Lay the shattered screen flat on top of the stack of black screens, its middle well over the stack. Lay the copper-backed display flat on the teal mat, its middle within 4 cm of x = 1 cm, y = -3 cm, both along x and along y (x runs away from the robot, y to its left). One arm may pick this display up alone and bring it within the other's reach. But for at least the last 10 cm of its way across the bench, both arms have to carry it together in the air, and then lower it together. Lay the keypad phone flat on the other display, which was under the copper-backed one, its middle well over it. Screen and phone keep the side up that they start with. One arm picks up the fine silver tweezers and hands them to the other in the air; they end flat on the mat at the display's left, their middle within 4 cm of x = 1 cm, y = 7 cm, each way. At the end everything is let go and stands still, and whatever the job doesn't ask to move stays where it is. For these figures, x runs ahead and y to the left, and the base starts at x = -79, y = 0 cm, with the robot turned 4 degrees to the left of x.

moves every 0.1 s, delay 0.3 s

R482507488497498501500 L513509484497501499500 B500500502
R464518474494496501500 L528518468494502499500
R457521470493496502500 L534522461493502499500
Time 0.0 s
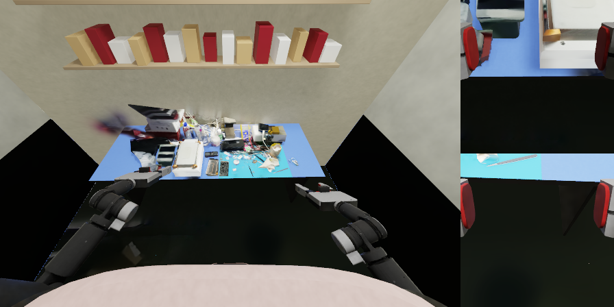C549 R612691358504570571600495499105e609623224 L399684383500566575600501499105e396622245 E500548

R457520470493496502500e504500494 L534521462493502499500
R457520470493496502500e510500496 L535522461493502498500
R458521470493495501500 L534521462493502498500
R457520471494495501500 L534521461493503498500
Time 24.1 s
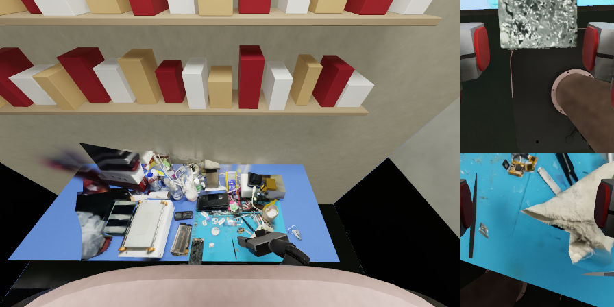C548 R532727309480592534596512525106e588625225 L458748277511596527599491490087e409622209 E500548

L500500500500500500508
hold
hold
L500499500500500500508
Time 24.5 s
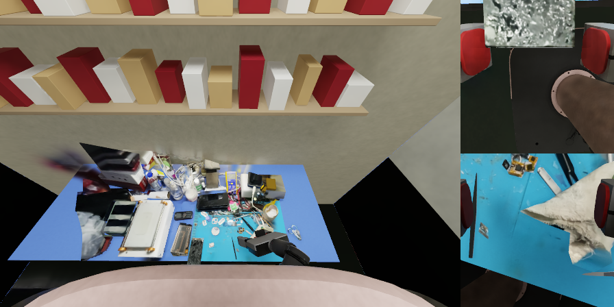C548 R532727309480592534596512525106e588625225 L458750277511596527599491490063e410622211 E500548

hold
hold
L500500500500500500506
hold
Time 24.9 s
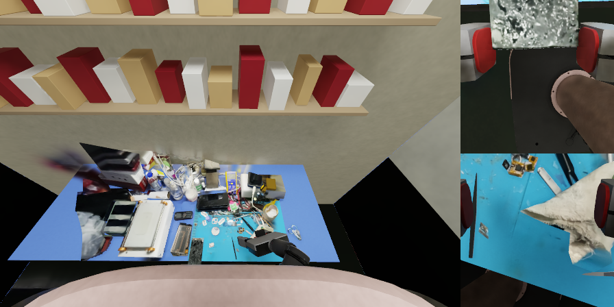C548 R532727309480592534596512525106e588625225 L458750277511596527599491490064e410622211 E500548

L500500500500500500506
hold
L500500500500500500506
hold
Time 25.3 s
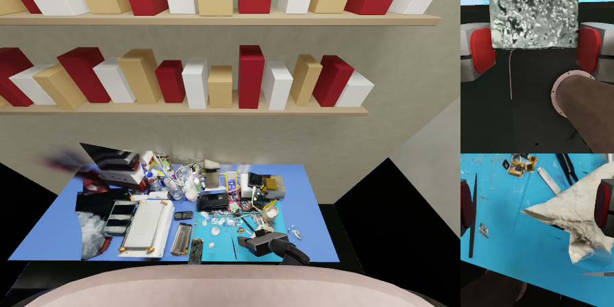C548 R532727309480592534596512525106e588625225 L458750277511596527599491490065e410622211 E500548

hold
L500500500500500500505
hold
hold
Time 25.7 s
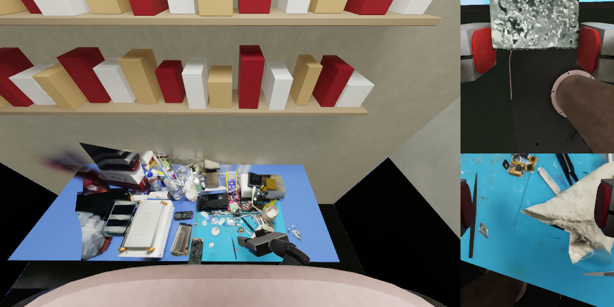C548 R532727309480592534596512525106e588625225 L458750277511596527599491490064e410622210 E500548

L500500500500500500505
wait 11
L500495500
L500490500
L501481500
L500474499
L501483499
L501495499
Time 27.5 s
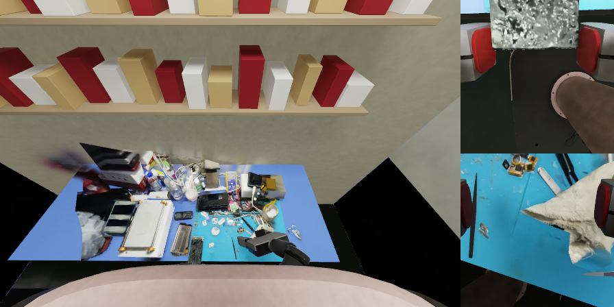C548 R532727309480592534596512525106e588625225 L458747278511595528599492490065e410622209 E500548

hold
hold
hold
L503490518
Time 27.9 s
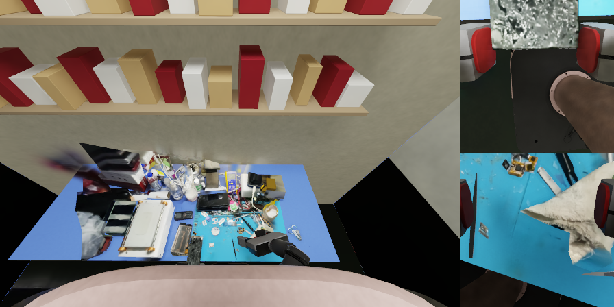C548 R532727309480592534596512525106e588625225 L458742278511595528599491490065e410621208 E500548

L506480537500501500500
L509477549501502500500
L510480549
L511486550
L512491552
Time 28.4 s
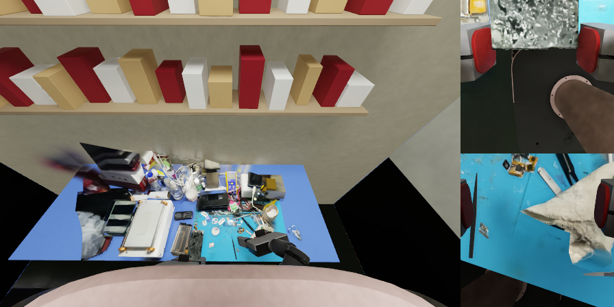C548 R532727309480592534596512525106e588625225 L459736289511596527599492488065e413623215 E500548

L511495552500501499500
L512497552
L511499553
L512499553
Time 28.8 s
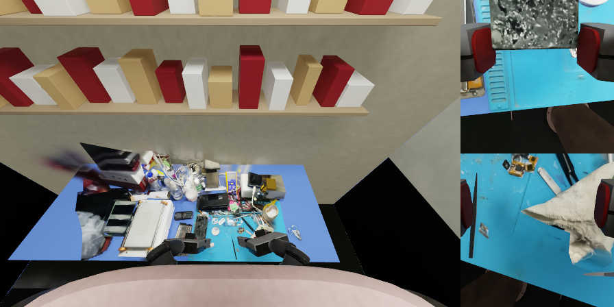C548 R532727309480592534596512525106e588625225 L464732307512596527599492487065e418625230 E500548

L512498553501501500500e505486557
L512498552e505480559
L507507539
L504516524
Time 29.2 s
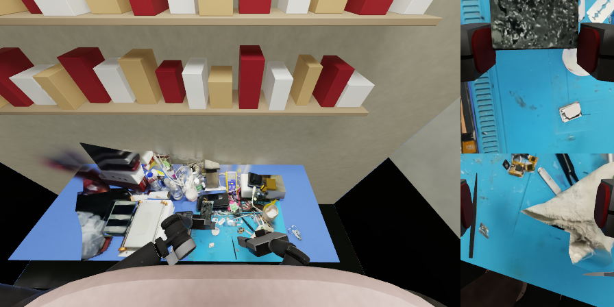C548 R532727309480592534596512525106e588625225 L471733330513596526599490487065e423621253 E500548

L501515509
L499508504
L500504501e498497508
Le497498506
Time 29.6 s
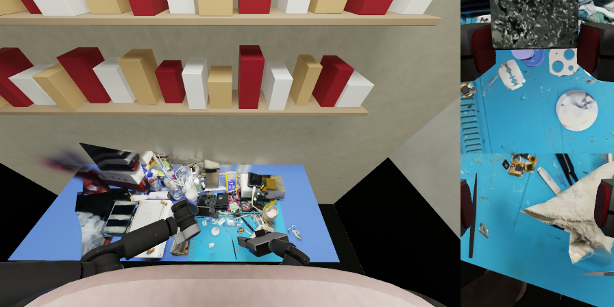C548 R532727309480592534596512525106e588625225 L472738341513596527599491486065e426615268 E500548

hold
hold
hold
L500499501500500500528
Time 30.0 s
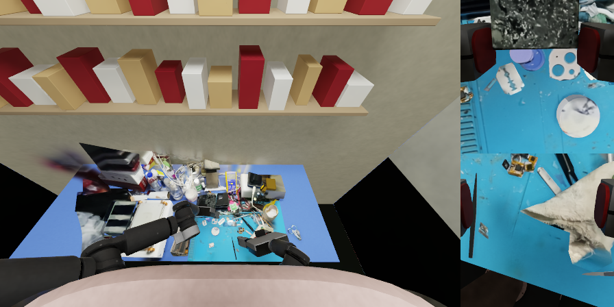C548 R532727309480592534596512525106e588625225 L473739341513595527599491486065e426614270 E500548

L500500500500500500528
L500500500500500500509
hold
hold
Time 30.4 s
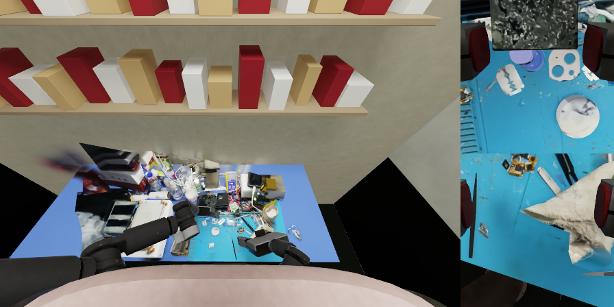C548 R532727309480592534596512525106e588625225 L473739342513595527599491486091e426614270 E500548

hold
hold
L498495487
L496489475
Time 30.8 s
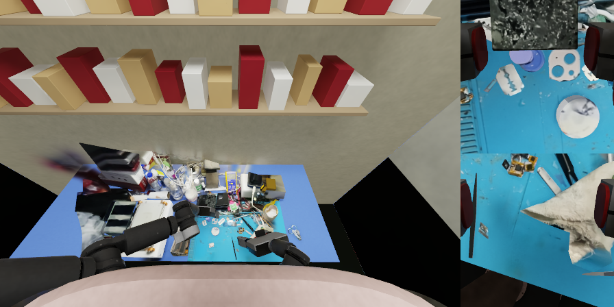C548 R532727309480592534596512525106e588625225 L473739341513595527599491486089e424616267 E500548

L483482472503501499508
L470475479507502498508
L461473481508502497512
L459471483509502496509e445510450
L475484489505501498500
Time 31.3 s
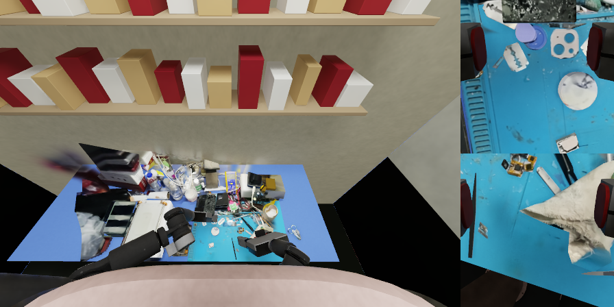C548 R532727309480592534596512525106e588625225 L466730333515594532598490484097e414623254 E500548

L492498494
hold
hold
hold
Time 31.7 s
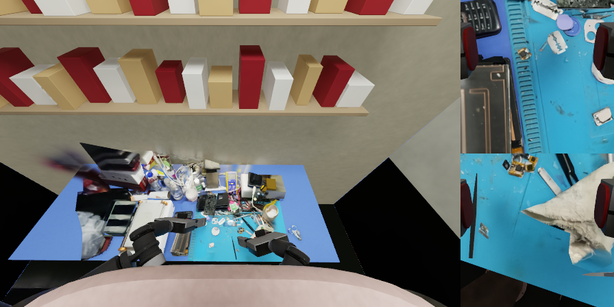C548 R532727309480592534596512525106e588625225 L454724329517590539598489481106e400627240 E500548

B500504500
B501508500
B501513500
B502517500
B502518500
B503519500
B503518500
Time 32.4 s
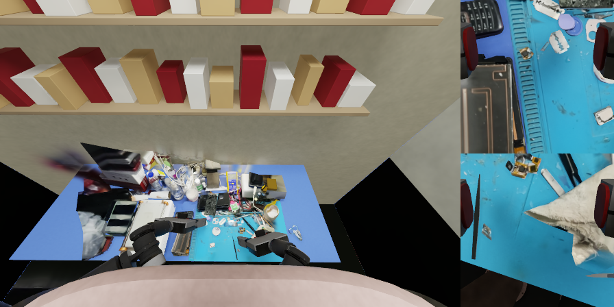C548 R531727309480592534596512525106e587625225 L454723329518590539598489481106e400627240 E500548

B503518500
B503518500
B503518500
B503519500
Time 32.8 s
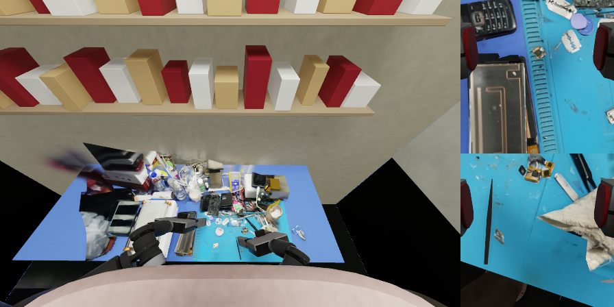C548 R525723306479592534596512526106e582621223 L447719326517590539598489482106e394623236 E500548

B504519500
B504519500
B503514500
B502509500
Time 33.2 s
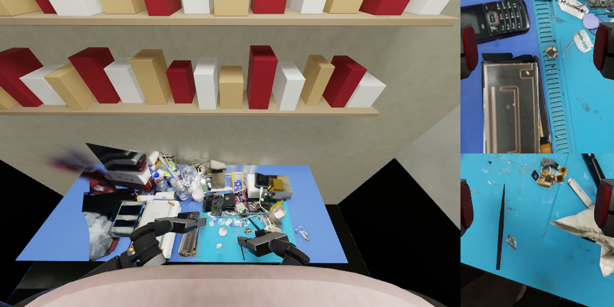C548 R526727305479592534596512526106e584625222 L449723324517590539598489482106e396626235 E500548

hold
hold
hold
hold
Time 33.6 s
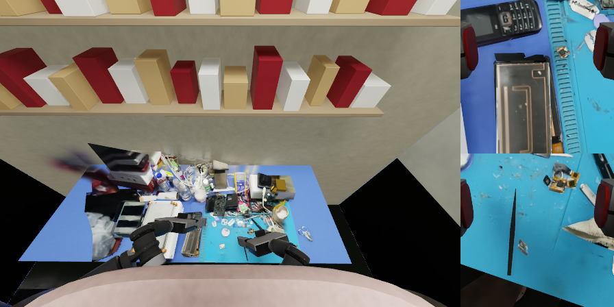C548 R523731304479592534596512526106e579629223 L446728324517590539598489482106e392631235 E500548

R486507515500500501486
R472515529500501503486
R467515536500501503493
R468516535500501503485e486491553
R475516521500500502495e494493541
R487518506500499501494
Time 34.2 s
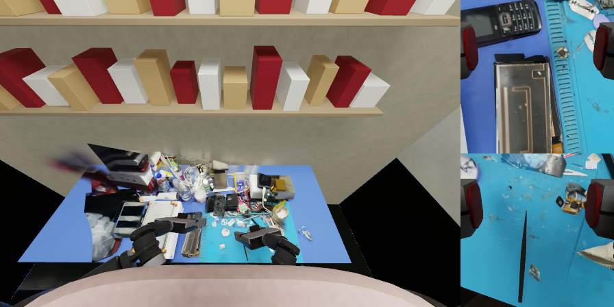C548 R516736312477591534596514525084e576629230 L446728324517590539598489482106e392631235 E500548

R495511495
R500503492
R501501490
R502501490e510504497
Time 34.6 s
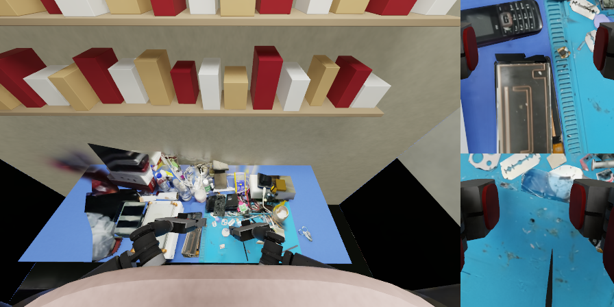C548 R507743318475591533595518524069e573626243 L446728324517590539598489482106e392631235 E500548

R502500494e509503501
R502500498
hold
R500500500500500500505
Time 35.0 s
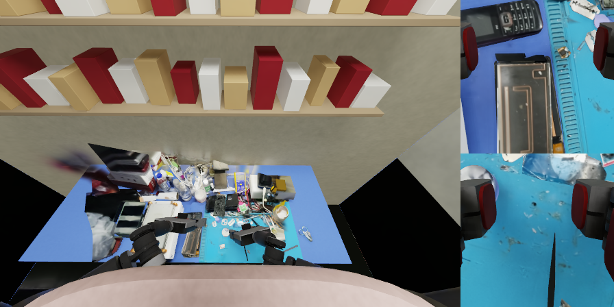C548 R508744314475591533595518524072e574627242 L446728324517590539598489482106e392631235 E500548

hold
hold
R500500500500500500506
hold
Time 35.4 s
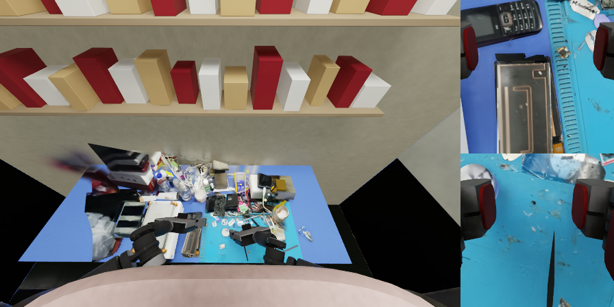C548 R508743314475591533595518524066e575627242 L446728324517590539598489482106e392631235 E500548

hold
R500500500500500500505
hold
hold
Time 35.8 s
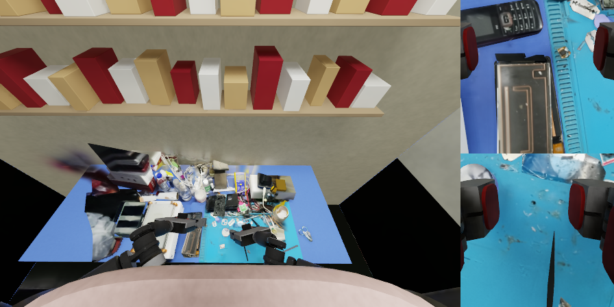C548 R508743314475591533595518524073e575627242 L446728324517590539598489482106e392631235 E500548

R500499500500500500506
hold
hold
R500500500500500500506
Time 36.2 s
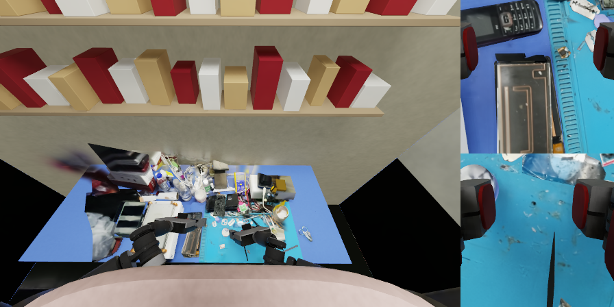C548 R508743314475591533595518524072e575627242 L446728324517590539598489482106e392631235 E500548

hold
hold
R500500500500500500506
hold
